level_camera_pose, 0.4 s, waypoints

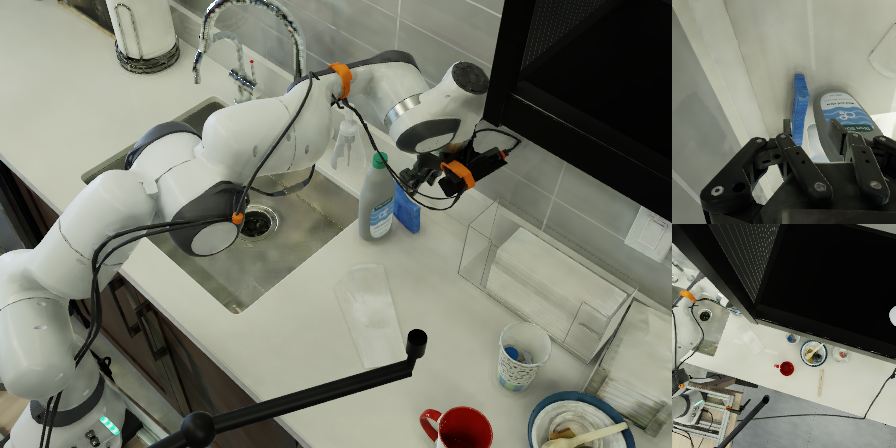R 173 1053 994, -12 97 22, -81 3 -58, 42. Camera 1203, 0 76 65, 100 0 0
R543763499488597522419503442042

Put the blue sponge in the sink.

R544772499490596524419506441042
